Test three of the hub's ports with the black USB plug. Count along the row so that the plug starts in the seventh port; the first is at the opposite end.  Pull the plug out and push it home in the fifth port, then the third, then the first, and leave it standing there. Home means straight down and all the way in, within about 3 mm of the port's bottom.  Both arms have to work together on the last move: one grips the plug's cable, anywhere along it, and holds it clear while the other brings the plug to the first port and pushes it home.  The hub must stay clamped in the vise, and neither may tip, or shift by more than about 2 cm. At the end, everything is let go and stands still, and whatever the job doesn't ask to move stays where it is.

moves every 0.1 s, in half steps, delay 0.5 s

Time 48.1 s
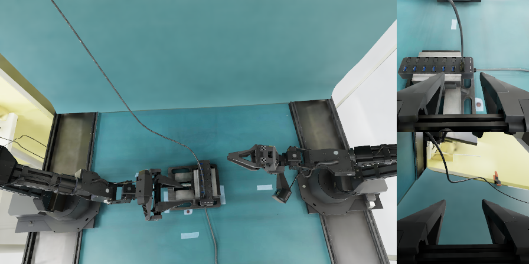C565 R521662304400506506493402480046 L488696284592538507507500400046

R500524504500500492500
R500524504502500492500
R500522504502500494500
R500522504
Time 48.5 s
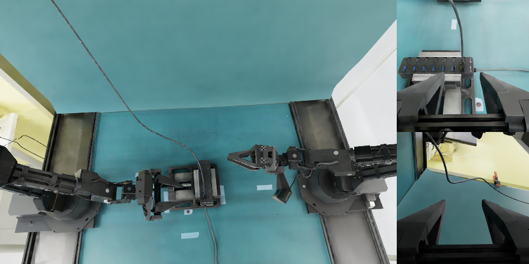C565 R520662304400506506493402480046 L488696284592538507507500400046

R500520504
R500522506500502494500
R500522506500502494500
R500522506500502494500
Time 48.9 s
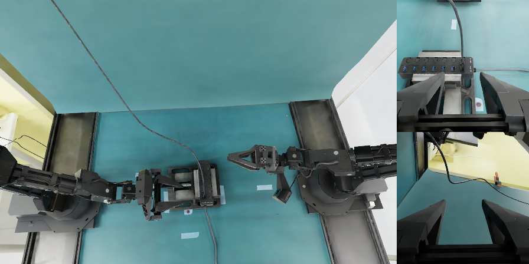C565 R521662304400507505492402480046 L488696284592538506507500400046

R500522504500502494500
R500522504500502494500
R500522504500502494500
R500522504502500494500
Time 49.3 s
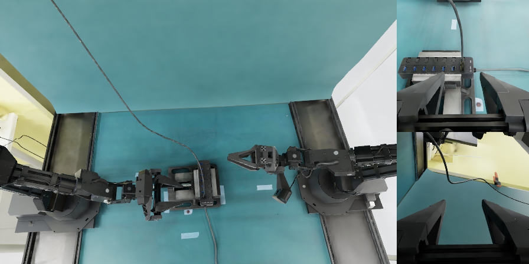C565 R521662304400507505492402480046 L488696284592538506507500400046

R500522502502500494500
R500522502500500494500
R500522502
R500522504500500494500
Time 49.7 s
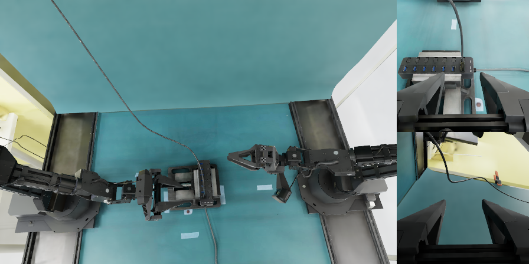C565 R521662304400507506492402481046 L488696284592538506507500400046

R500522504500502494500
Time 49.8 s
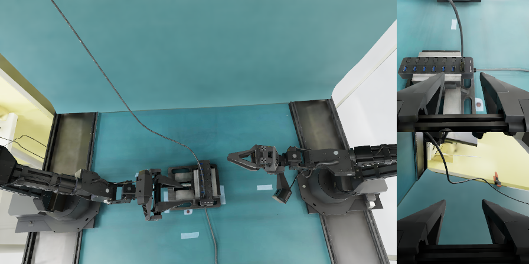C565 R521662304400507505492402480046 L488696284592538506507500400046

done
